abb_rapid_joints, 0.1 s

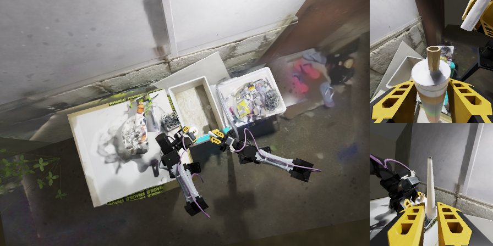R joints 58 56 19 51 7 -6, 193 46 305, 61 76 23, 77 -64 7, 16. L joints 17 57 45 -54 63 68, 225 146 231, 44 -79 -42, -89 -45 -8, 46. Camera 227 183 1367, 5 -1 -100, -20 -98 0
T_ROB_R: MoveAbsJ [58.5,56.3,18.7,51.0,7.1,-6.0], vmax, fine, tool0;
T_ROB_R: g_MoveTo 16.4;
T_ROB_L: MoveAbsJ [17.2,56.7,45.0,-53.6,62.8,67.9], vmax, fine, tool0;
T_ROB_L: g_MoveTo 46.0;

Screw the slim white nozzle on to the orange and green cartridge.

T_ROB_R: MoveAbsJ [59.2,55.9,18.7,57.1,6.7,-5.0], vmax, fine, tool0;
T_ROB_R: g_MoveTo 0.0;
T_ROB_L: MoveAbsJ [4.7,68.4,53.9,-61.6,62.0,88.6], vmax, fine, tool0;
T_ROB_L: g_MoveTo 0.0;
